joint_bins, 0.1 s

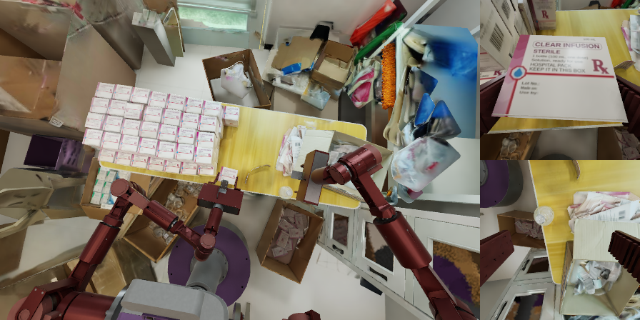R joints 76 60 -29 -78 122 89 -44, 494 -332 258, -1 0 -100, 99 -11 -1, 92. L joints -27 102 0 -101 -31 107 -99, 459 -54 140, 73 -5 -68, -6 -100 0, 74. Camera 428 -113 1022, 13 2 -99, 16 -99 0

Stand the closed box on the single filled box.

128 128 128 128 128 128 128 254 119 129 118 135 121 129 137 191
